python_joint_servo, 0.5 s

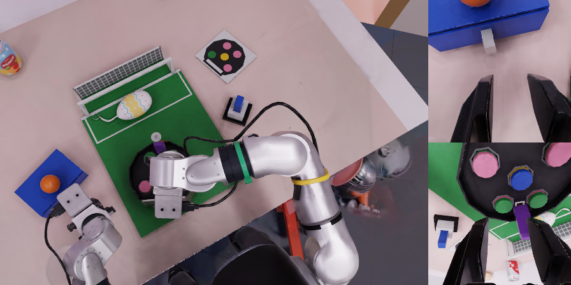R joints -120 -32 89 4 8 18 84, 310 6 168, 31 -8 -95, 52 85 9, 35. L joints -37 40 -1 -5 -91 69 66, 361 214 55, 65 16 -75, 17 -98 -6, 30. Camera 93 36 915, 27 -17 -95, -52 -85 0
right.servo_j([-2.101, -0.555, 1.547, 0.078, 0.141, 0.322, 1.470])
right.gripper.move(0.035)
left.servo_j([-0.643, 0.695, -0.018, -0.086, -1.588, 1.196, 1.147])
left.gripper.move(0.030)

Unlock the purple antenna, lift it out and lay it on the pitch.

right.servo_j([-2.190, -0.407, 1.718, 0.258, 0.128, 0.217, 1.410])
right.gripper.move(0.034)
left.servo_j([-0.763, 0.628, -0.073, 0.118, -1.475, 1.110, 1.205])
left.gripper.move(0.028)
